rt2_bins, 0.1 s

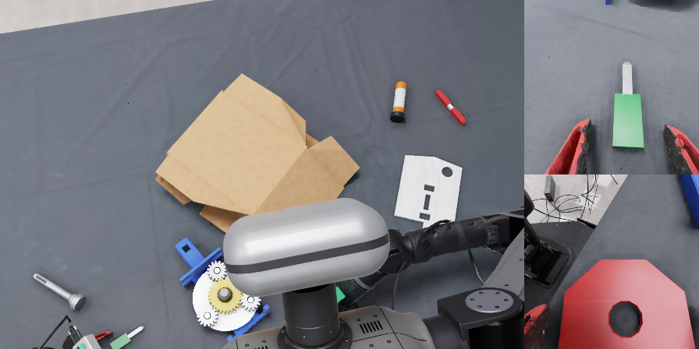R 134 -75 12, -28 65 -71, 92 40 0, 98. L 162 350 12, 32 -78 -54, -93 -37 0, 47. Camera -26 80 1287, 36 -8 -93, -22 -98 0

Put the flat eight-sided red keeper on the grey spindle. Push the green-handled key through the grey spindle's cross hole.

0 128 128 128 128 129 128 104 129 128 128 128 128 128 248
